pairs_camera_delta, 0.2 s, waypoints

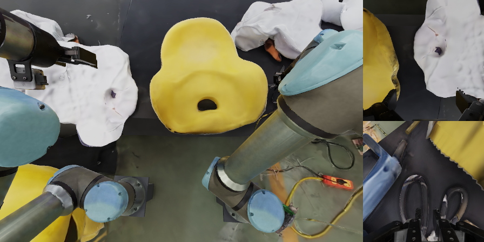R 522 -175 820, 2 36 93, -84 -50 21, 20. L -292 -166 440, 3 -11 99, -100 -4 2, 88. Camera 750, -2 -37 -93

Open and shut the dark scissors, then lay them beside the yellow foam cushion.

R: position x=+0 y=+3 z=+3 rotation rx=-0.1 ry=-0.1 rz=+0.1 grip=+1
